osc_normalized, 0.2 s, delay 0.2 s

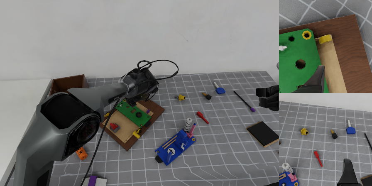R 268 -278 298, 77 3 -64, 10 -99 7, 37. L 453 46 72, 46 5 -89, 51 -84 21, 81. Camera 11 38 597, 66 2 -75, 0 -100 -3

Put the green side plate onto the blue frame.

[0.000, 0.000, 0.000, 0.000, 0.000, 0.000, 0.27, -0.091, 0.006, 0.007, 0.007, 0.074, 0.082, -0.63]
